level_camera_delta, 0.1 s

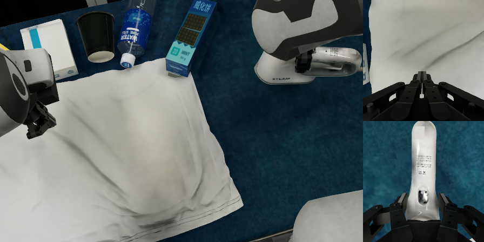R 240 725 464, 17 98 -3, -11 -1 -99, 50. L -264 761 335, 16 99 5, 28 0 -96, 1. Camera 849, 0 92 40, 100 0 0

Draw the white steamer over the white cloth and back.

R498497502501500500460 L500500500500500500499
